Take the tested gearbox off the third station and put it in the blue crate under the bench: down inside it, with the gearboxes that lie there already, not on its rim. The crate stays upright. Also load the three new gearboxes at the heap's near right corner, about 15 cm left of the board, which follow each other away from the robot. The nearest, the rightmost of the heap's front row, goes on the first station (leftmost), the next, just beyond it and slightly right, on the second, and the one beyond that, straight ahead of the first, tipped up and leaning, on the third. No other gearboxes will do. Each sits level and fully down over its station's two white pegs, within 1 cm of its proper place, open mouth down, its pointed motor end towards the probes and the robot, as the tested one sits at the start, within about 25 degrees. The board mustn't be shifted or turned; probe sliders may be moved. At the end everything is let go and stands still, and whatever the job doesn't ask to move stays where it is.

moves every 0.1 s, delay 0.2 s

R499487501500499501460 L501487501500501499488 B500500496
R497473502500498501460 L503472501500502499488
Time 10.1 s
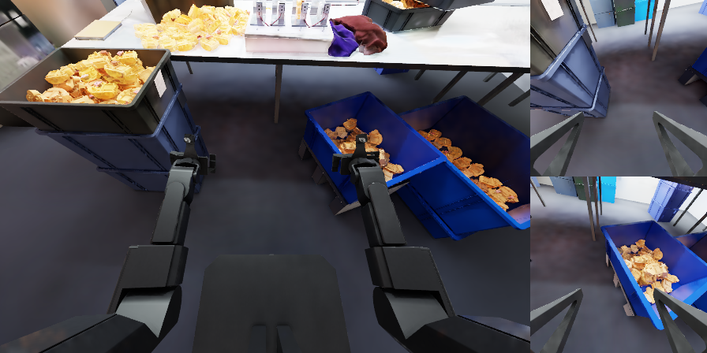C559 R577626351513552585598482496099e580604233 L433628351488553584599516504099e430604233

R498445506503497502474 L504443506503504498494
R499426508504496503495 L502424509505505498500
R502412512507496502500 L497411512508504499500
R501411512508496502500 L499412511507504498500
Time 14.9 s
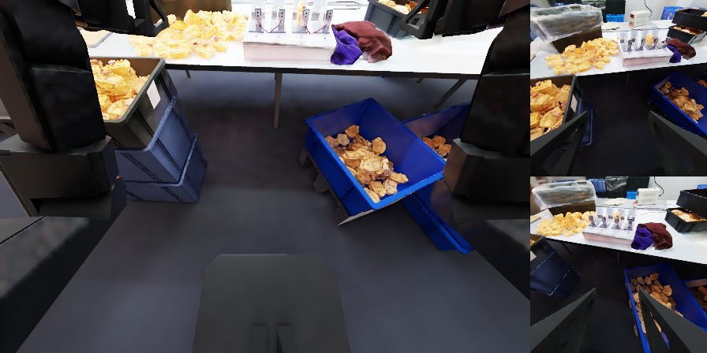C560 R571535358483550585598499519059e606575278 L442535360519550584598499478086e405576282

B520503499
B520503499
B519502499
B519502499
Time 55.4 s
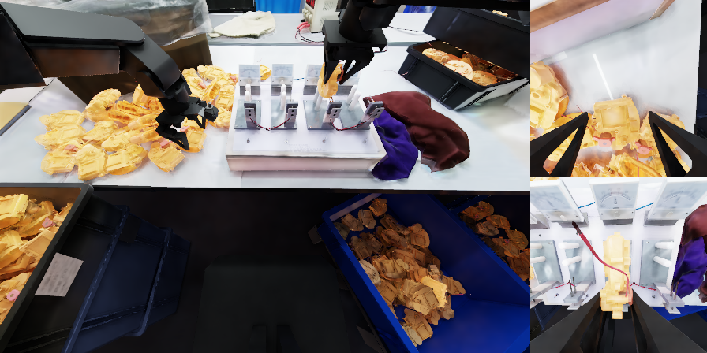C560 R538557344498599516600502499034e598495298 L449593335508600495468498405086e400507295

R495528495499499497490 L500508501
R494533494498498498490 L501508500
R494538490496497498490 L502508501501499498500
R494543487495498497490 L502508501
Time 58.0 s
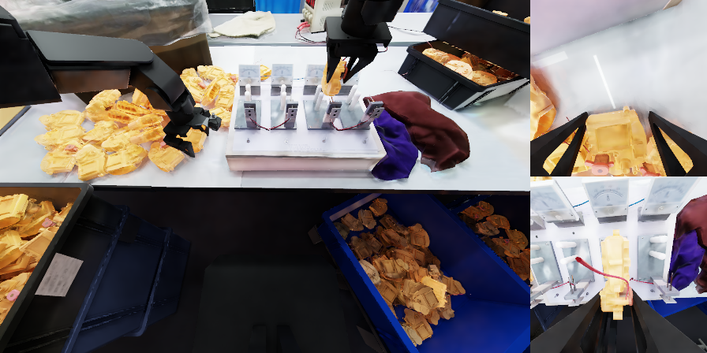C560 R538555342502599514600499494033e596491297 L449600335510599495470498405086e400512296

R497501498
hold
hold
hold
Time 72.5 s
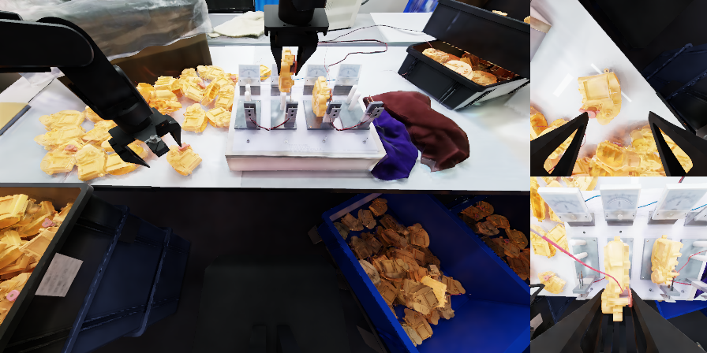C560 R511551343499599514600500501034e574490306 L435587316505600497430502429086e386498280

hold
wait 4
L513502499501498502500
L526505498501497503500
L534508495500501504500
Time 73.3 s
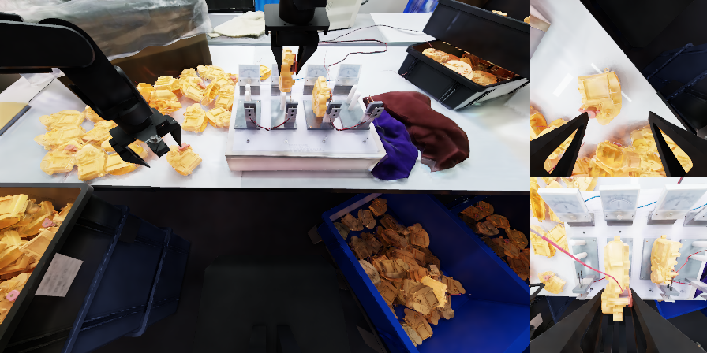C560 R511551343499599514600500501033e574490306 L435587316505600498431502427086e387498281

L535510491498501504500
L519507492498501503500e513507515
L506504493498502502500e502509505
L504502494
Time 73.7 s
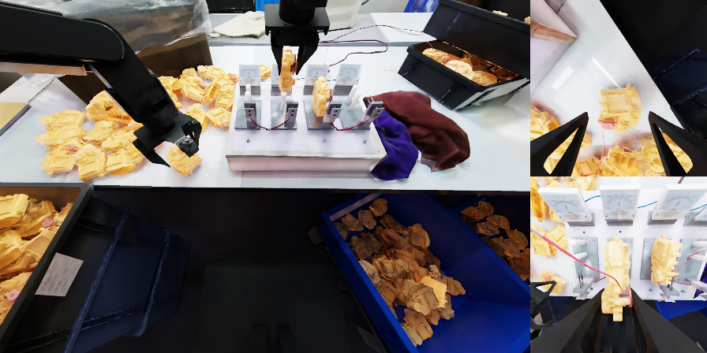C560 R512551343499599514600500501033e574490305 L446589317500600502434501425086e393497288

L501499497
L501499497
L501499497
L501499498
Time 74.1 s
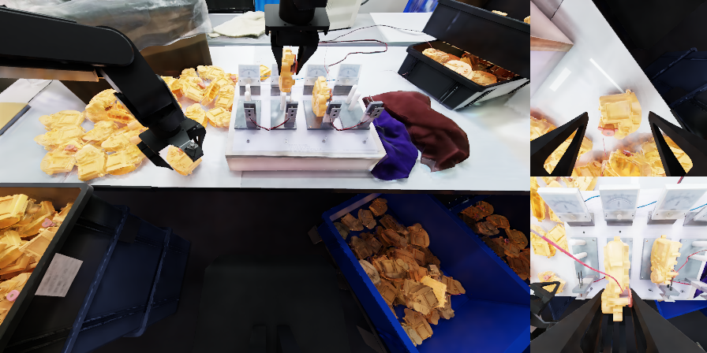C560 R511551343499599514600500501033e574490305 L447590316499600500433500425086e394499289

L501499498
hold
hold
hold
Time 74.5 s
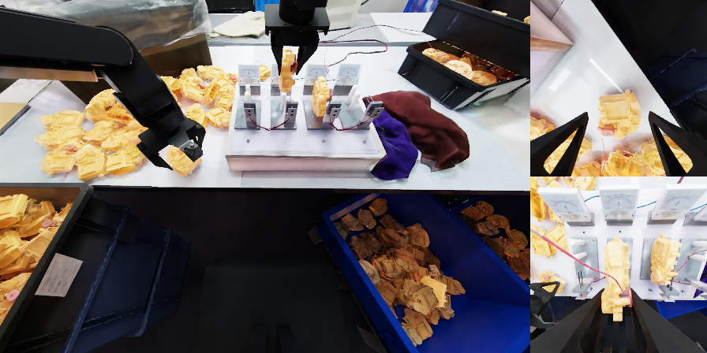C560 R511551343499599514600500501033e574490305 L447590315499600500434499425086e394499289

hold
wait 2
R500506502 L500503499
R501512504 L500506499500501499500
R502517504 L500508499
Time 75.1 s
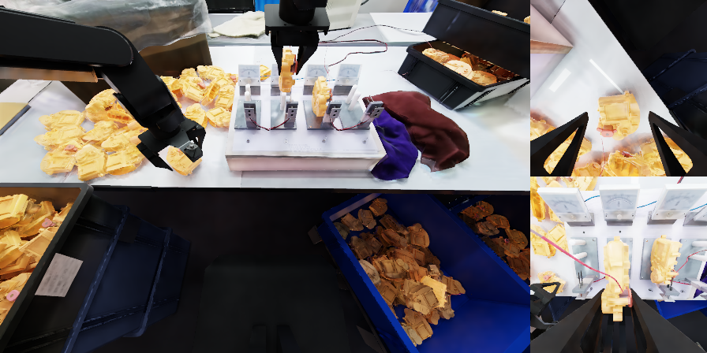C560 R511551343499599514600500502033e574490306 L447590315499600499434499425086e394500289

R502520503 L499511497
R502522503500502500490 L499512496e495516499
R501520503 L500511497e495516499
R500520502501501500490 L500512497499500499500
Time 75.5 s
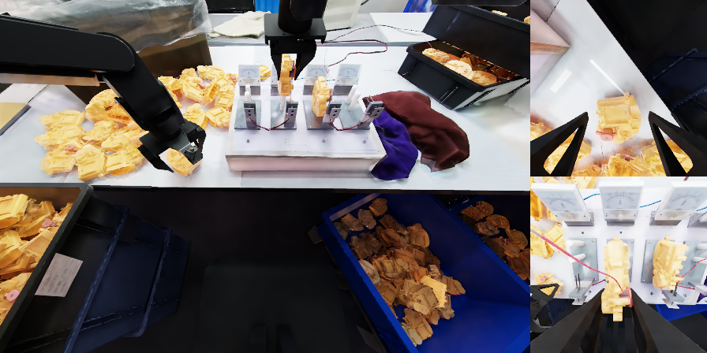C560 R511555344499599515600500502033e574493306 L447592315500600500433500426086e393501289

R500519502502501499490 L499511500
R499520499501501499490 L499510501
R498521499501500500490 L498511501500500500500
R497523499501500500490 L499511501
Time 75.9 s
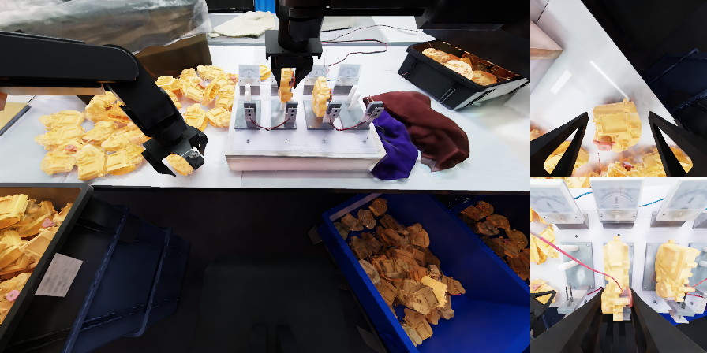C560 R512561345500598518600499501034e574498308 L447595314501600499432500426086e392506289

R497522499501501500490 L499511500
R498513499 L498509501
R498508499e497503501 L499505501
R498504500 L499503502
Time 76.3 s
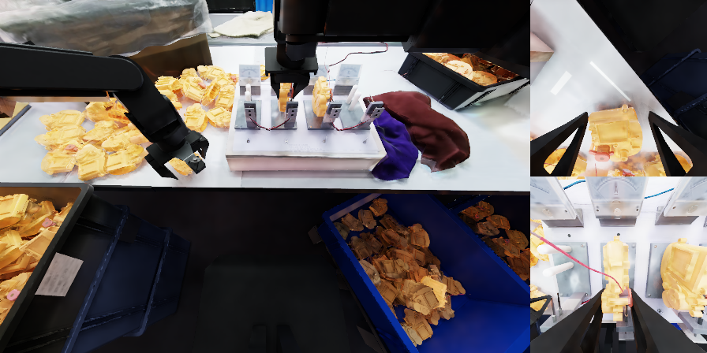C560 R512567345501598520600499501033e574503309 L447598313501600499432500427086e392508289

R499502501 L499503502
R498501501 L499503502
R498501501 L499503502
R498501501 L499503502
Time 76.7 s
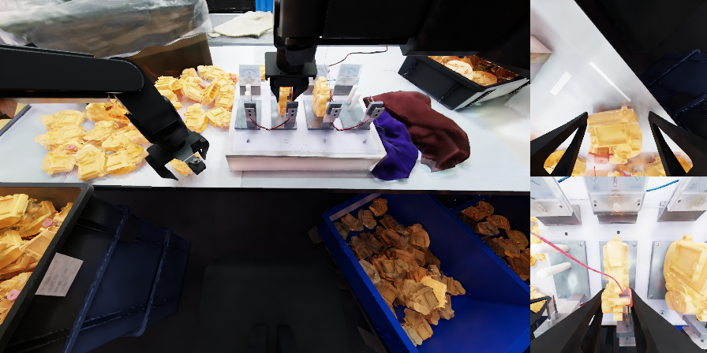C560 R512569345501598519600499500033e574503309 L447598313501600499432500427086e392508289

L499502502
L499501502
hold
hold
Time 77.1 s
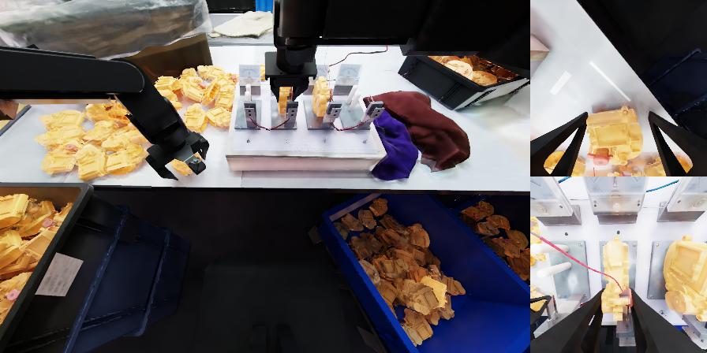C560 R512569345501598519600499500033e574503309 L447599313501600499432500427086e392508289

hold
R499501500500500500523 L500501500500500499461
R499501500500500500523 L500501500500500499461
R499500500500500500518 L500500499500500500475
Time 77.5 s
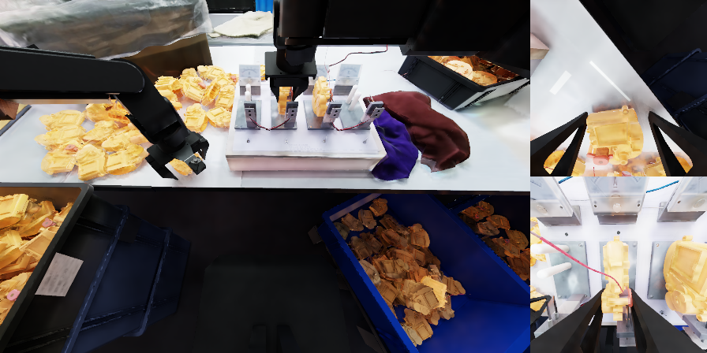C560 R512569345501598519600499500035e574503309 L447599313501600499432500427079e392508289

L500500499500500500482
L500500499500500500482
L500500499500500500482
hold
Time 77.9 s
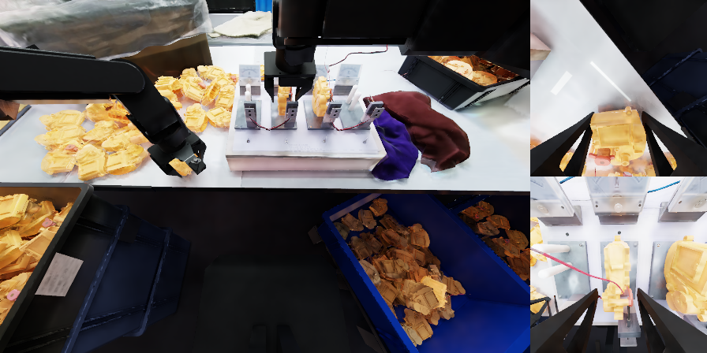C560 R512569345501598519600499500054e573503309 L447599314502600500432501427066e392508289

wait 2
R500492499 L500494498
R500482499 L501488498
R500459498 L502472499
R500442496 L505456500
R499436494506493500500 L506449501504503499490
R499442489509487499500 L507451497504504497490
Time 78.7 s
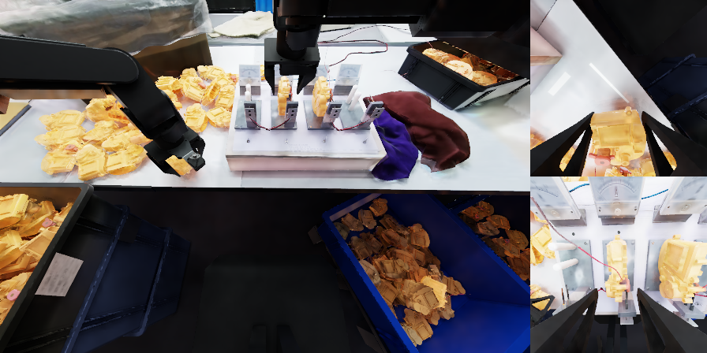C560 R512559344501598518600499499054e574496307 L449593312503600497433500425066e392505288

R499468481512477498500 L512460495507508490490
R502489481516471498500 L518467495510511484490
R504504476514469498500 L522472493510512480490
R502505474514469497500 L522479490510514481490
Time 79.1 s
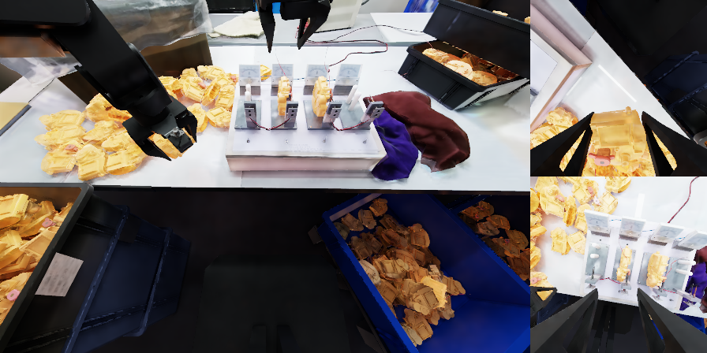C560 R508538342495594534597497523054e577481301 L452575312512599504429512431066e388497282

R502503475515470497500 L522480488510514481490
R502503475515470497500e531507490 L523478489511514481490
R503500476515470498500e533507488 L522478488509515482490
R502503475513470499500 L521478488507517483490
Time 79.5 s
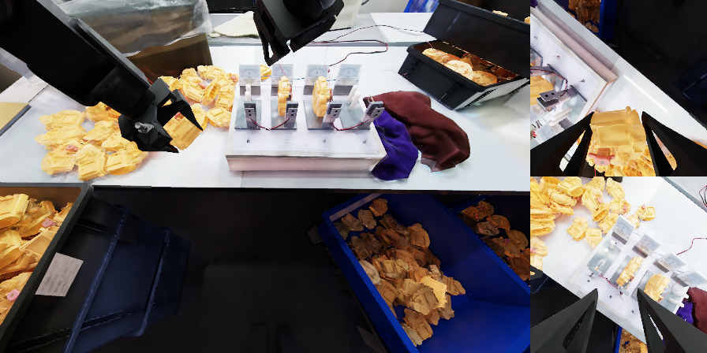C560 R506538335479584551578483561054e587481298 L460566310541590513425541448066e379503272

R504505477514471497500 L520478489505520486490
R504504477514471497500 L519479489504522490490
R503503478514472498500 L518480490501523495490
R503499480515472499500e528509486 L516481492500524499490
